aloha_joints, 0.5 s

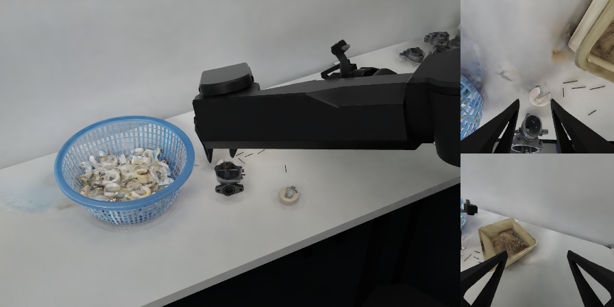R joints 4 5 0 -106 -5 -1 32, 445 -225 113, 94 1 -35, 1 -100 1, 99. L joints 67 -6 -100 53 84 21 -73, 516 43 36, -7 10 -99, -49 -87 -5, 51. Camera -98 795 839, 48 -61 -64, -79 -62 0
[1.174, -0.100, -1.747, 0.918, 1.469, 0.365, -1.275, 0.51, 0.072, 0.091, -0.004, -1.845, -0.083, -0.012, 0.555, 0.99]

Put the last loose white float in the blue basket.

[1.157, -0.084, -1.807, 0.899, 1.518, 0.364, -1.222, 0.50, 0.072, 0.091, -0.004, -1.845, -0.083, -0.012, 0.555, 0.99]
